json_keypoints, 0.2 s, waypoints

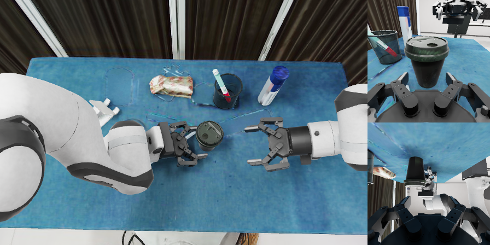R 452 -154 147, -9 93 -35, -100 -10 1, 85. L 488 -28 31, 32 -88 -34, -94 -34 0, 85. Camera 210 2 845, 38 4 -92, 11 -99 0
{"right": {"points": [463.5, -265.9, 188.6, 504.4, -148.9, 146.5, 400.3, -158.9, 147.4]}, "left": {"points": [449.7, 78.3, 72.6, 438.7, -45.5, 31.5, 537.3, -9.7, 31.2]}}

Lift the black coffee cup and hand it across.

{"right": {"points": [462.9, -266.2, 188.0, 504.4, -149.2, 146.5, 400.3, -158.8, 147.1]}, "left": {"points": [462.1, 50.2, 61.8, 450.8, -73.0, 20.5, 547.3, -39.3, 20.0]}}
